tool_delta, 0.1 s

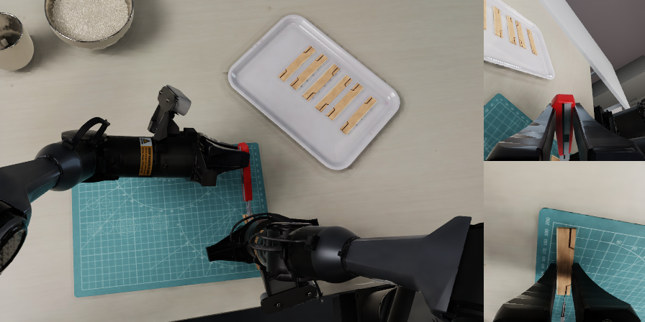R 108 833 170, -5 97 22, -97 1 -26, 14. L 72 757 277, 97 24 10, 25 -75 -61, 16. Camera 850, 10 94 33, 99 -10 0

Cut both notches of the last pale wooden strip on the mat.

R500500500500500500486 L495499503498500499484
